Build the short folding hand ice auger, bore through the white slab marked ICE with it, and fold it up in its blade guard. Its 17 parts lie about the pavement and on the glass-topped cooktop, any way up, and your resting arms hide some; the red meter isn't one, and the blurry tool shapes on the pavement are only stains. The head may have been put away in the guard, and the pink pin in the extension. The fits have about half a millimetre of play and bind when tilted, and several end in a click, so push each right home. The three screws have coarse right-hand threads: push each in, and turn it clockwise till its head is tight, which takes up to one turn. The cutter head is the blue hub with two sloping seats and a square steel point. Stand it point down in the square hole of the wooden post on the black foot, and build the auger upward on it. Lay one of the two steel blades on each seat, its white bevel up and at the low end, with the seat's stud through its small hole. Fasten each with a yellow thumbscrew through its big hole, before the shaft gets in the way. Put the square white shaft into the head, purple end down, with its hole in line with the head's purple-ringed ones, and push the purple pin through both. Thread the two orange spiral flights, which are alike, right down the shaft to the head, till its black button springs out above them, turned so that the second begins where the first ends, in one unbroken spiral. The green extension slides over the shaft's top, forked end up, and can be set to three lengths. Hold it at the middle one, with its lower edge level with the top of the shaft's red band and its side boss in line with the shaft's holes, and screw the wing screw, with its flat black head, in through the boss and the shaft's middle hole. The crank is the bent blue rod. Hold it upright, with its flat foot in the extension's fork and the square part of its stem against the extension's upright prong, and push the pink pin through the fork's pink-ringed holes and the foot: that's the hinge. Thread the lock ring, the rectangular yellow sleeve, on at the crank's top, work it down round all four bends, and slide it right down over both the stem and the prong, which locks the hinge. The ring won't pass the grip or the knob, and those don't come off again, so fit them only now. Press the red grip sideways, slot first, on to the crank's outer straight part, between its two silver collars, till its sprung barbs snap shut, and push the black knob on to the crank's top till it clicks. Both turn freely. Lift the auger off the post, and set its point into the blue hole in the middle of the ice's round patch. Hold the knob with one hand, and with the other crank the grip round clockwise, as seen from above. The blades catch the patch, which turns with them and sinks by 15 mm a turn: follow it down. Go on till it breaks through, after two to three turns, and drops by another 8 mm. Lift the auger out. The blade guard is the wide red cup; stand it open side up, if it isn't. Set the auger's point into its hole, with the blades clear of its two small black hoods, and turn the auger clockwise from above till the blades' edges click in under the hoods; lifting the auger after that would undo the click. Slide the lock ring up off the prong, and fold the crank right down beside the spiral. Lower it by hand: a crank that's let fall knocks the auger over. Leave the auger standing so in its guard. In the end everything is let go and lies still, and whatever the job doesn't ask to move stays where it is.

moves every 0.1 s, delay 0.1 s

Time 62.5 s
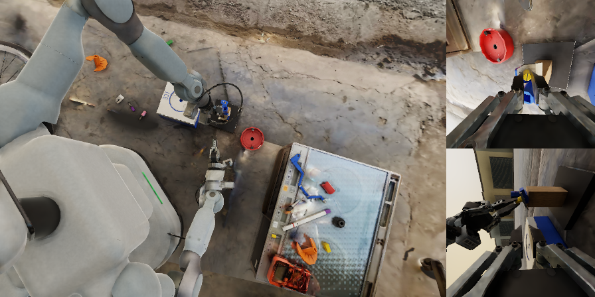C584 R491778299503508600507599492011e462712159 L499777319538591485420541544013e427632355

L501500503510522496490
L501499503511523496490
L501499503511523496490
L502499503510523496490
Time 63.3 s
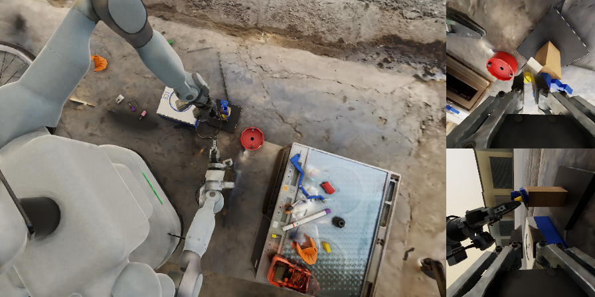C584 R491778299503508600507599492011e462712159 L498777319539591485474526593012e437626348

L504498503510523496490
L506496503510523495495e507494494
L507495501510523495500e504496496
L507496501509522495500
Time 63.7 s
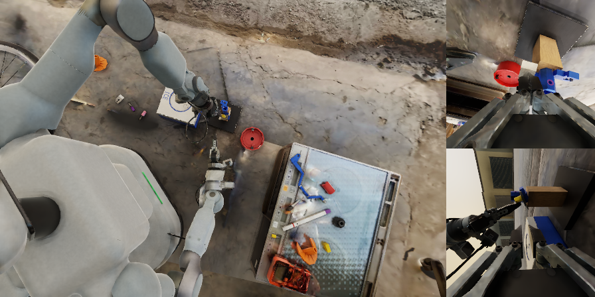C584 R491778299503508600507599492011e462712159 L498778319538591486509512599000e443623344

L507496501510523494500
L507496500510523494500
L506496500510523495500e504496496
L506496500509523495500e499498500
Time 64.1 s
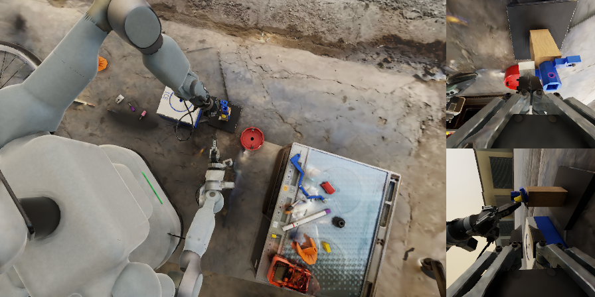C584 R491778299503508600507599492011e462712159 L498778319539591486543496590000e447622340

L507496500509522495500
L507496500509522495500
L507496499509523495500e501498498
L507496499510523495500e497499504
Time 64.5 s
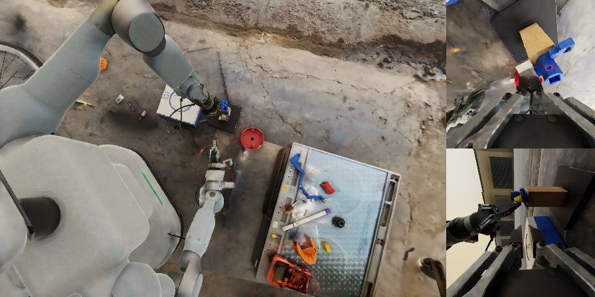C584 R491778299503508600507599492011e462712159 L498778319538591485570482569000e449621337

L507496499509522494500
L507496498509522494500
L507496498509523495500e501498499
L506496498509523495500e496499504
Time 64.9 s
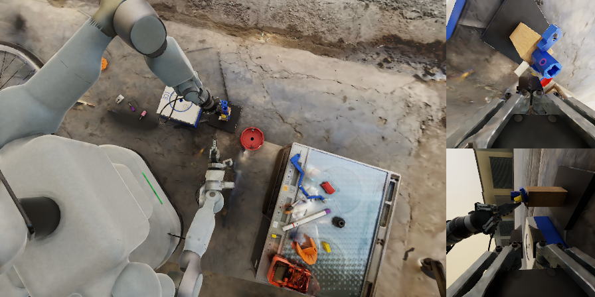C584 R491778299503508600507599492011e462712159 L498778319539591485588469537000e450621336

L507496499509522495500
L507497500510522495500
L506497502510523495500e498499502
L506496504510523495500e493500508
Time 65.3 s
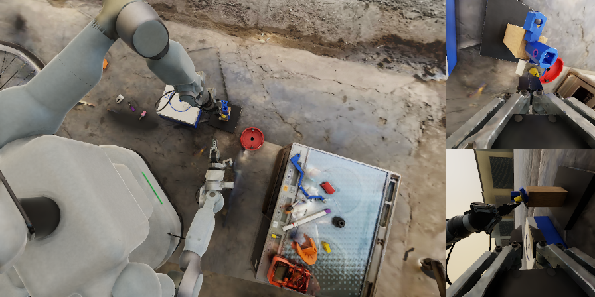C584 R491778299503508600507599492011e462712159 L498778317538591484592461499000e452620334

L507496503505511496500
L506497500
L506497500
L506497500
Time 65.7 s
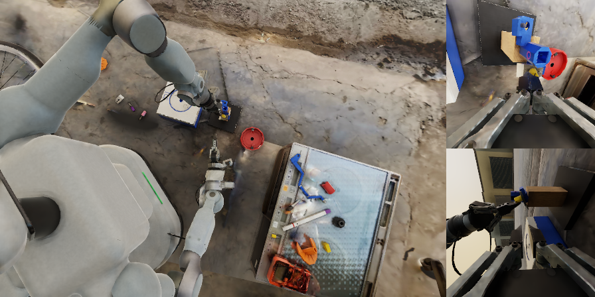C584 R491778299503508600507599492011e462712159 L498778318538591484590459483000e450620337

L506497500
L506497500
L505497500
L505497500
L505497500
L505497500
L505497500
L505497500
L505497500
L498489502
L492480505500500500500
L489473507e480476514
L485474507e477476516
L488486503495486501500
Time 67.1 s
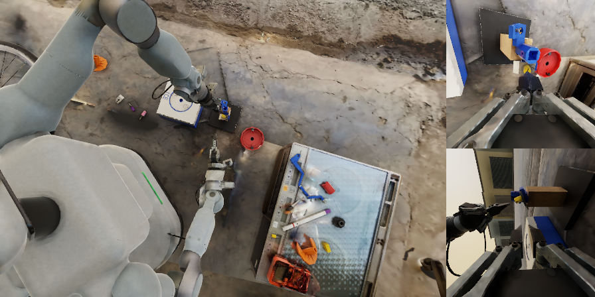C584 R491778299503508600507599492011e462712159 L497769320540591485589458483000e445614340

L495496500490474500500
L494502498488471500500
L493504497488471501500
L494503496489470501500
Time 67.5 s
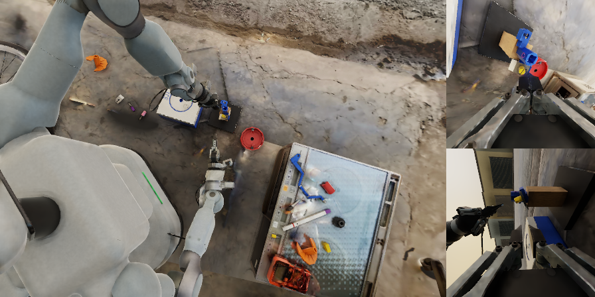C584 R491778299503508600507599492011e462712159 L497766323546588489588456521000e435615347

L494502496489470500500e473519520
L494502494488471500500e472521520
L494503495487471500500
L496502494487471499500
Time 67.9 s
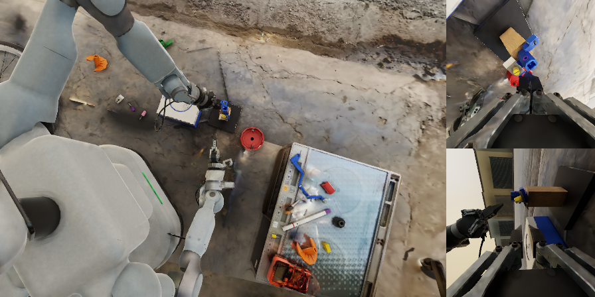C584 R491778299503508600507599492011e462712159 L498766325551586498567461563000e426621355

L495503494488471500500
L495503493488471500500
L497502493488472499500
L497502494488472499500
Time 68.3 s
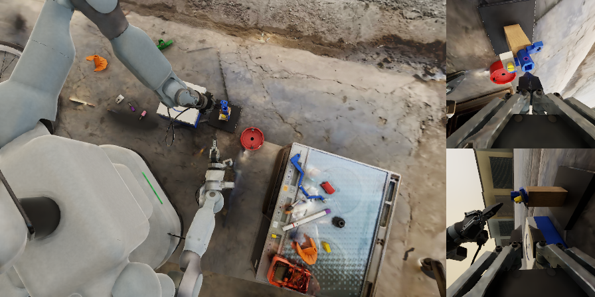C584 R491778299503508600507599492011e462712159 L498765326552585508531473591000e418630359

L497502494488471499500
L498502494488471499500
L498502494488471499500
L499501495488471499500
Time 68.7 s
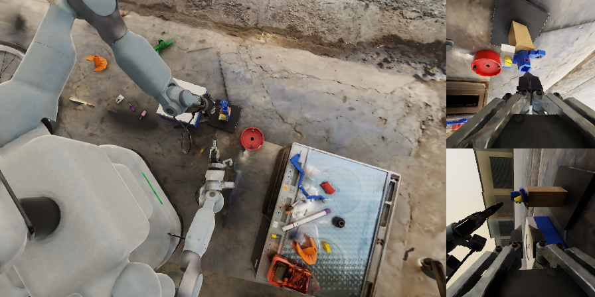C584 R491778299503508600507599492011e462712159 L498765327548586517487487598000e415638360

L499502496488471499500
L499502496493484499500e493516500
L499502496497497499500e494509501
L496503497
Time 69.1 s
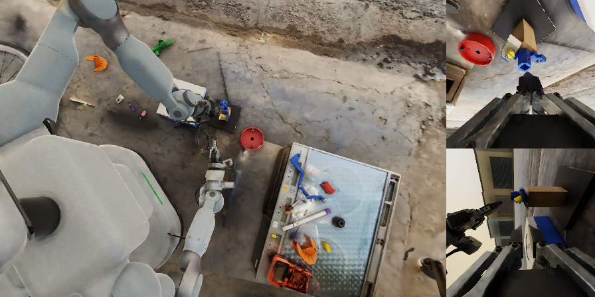C584 R491778299503508600507599492011e462712159 L498765327544587521457499590000e413644360

L497502496
L497502496
L497502496
L497502496
L497502496
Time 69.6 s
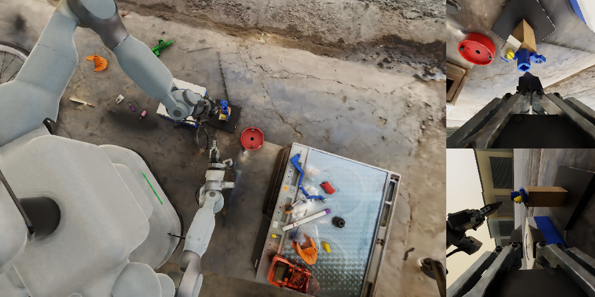C584 R491778299503508600507599492011e462712159 L498765327544587521457500590000e412644360

L498502497
L498502498
L498501499
L499501499
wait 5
L503509501500498501535
L507515502500497501535
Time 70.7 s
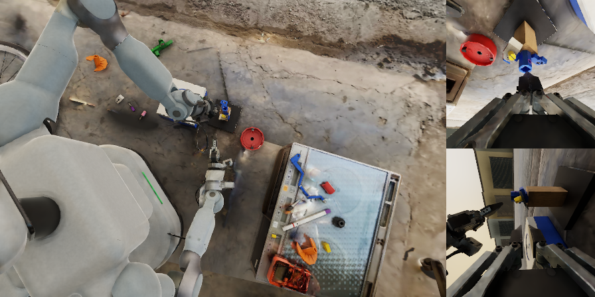C584 R491778299503508600507599492011e462712159 L497766326543588520457500590004e413645360

L507512502501497500528
L507509503501498500509
L506509502
L506507503
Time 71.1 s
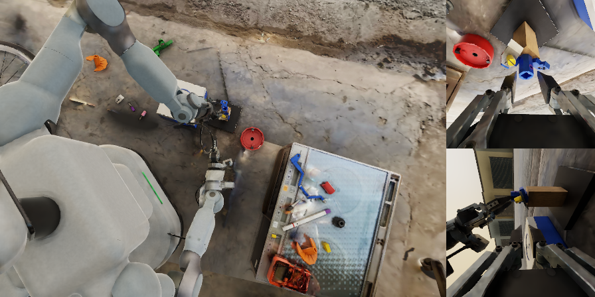C584 R491778299503508600507599492011e462712159 L500771327542588522455499589034e416648358

L504505502
L504504501
L504505501
L505506501
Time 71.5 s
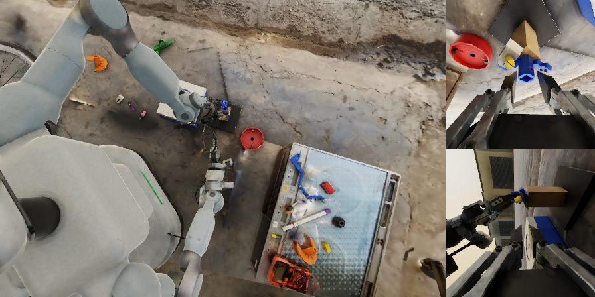C584 R491778299503508600507599492011e462712159 L501774328542588522455499589034e417650357

L505506502
L504503501
L502500501
hold
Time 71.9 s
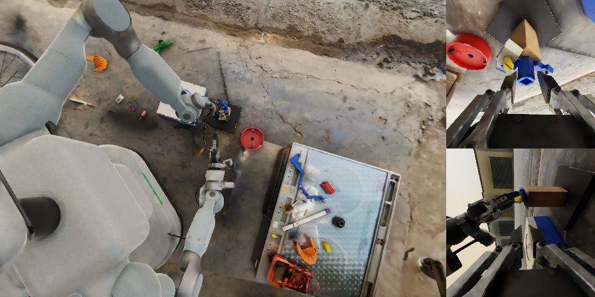C584 R491778299503508600507599492011e462712159 L502776329542588523455499589034e418651356

hold
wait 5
L500500500500500500466
L500500500500500500466
L500500500500500500475
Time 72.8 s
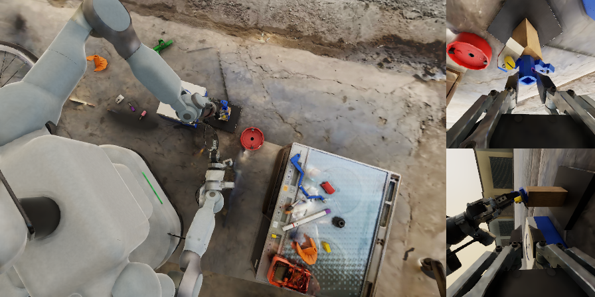C584 R491778299503508600507599492011e462712159 L502776328542588522455499589026e418651356

L500500500500500500475
L500500500500500500475
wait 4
L500494500
L500488500
L500483500
L502481501
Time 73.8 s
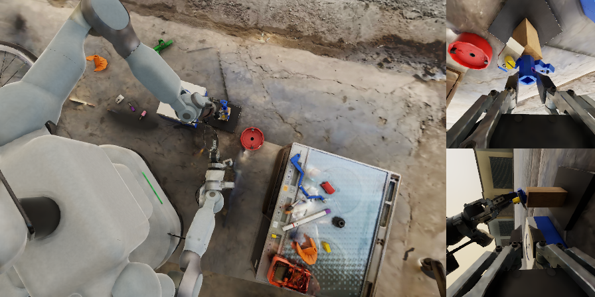C584 R491778299503508600507599492011e462712159 L502774328542588522455499589026e418650357

L503480501
L504480501
L504487501500512499490
L503494500500525499490
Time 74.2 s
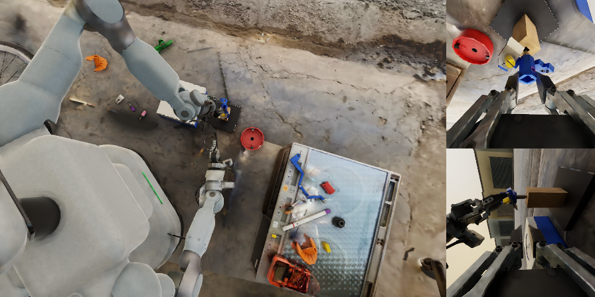C584 R491778299503508600507599492011e462712159 L502767327543588520458499591026e416645359

L498499505501529500490
L498500506501529500490
L499499507501528500490
L499499508501528500490
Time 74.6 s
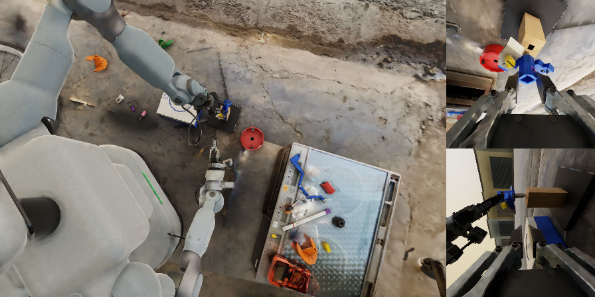C584 R491778299503508600507599492011e462712159 L503767325548588499501501600026e411638361

L500498508501529500490e498488501
L501499510501528500490e502490500
L502499510501527499490
L502499508502529499490
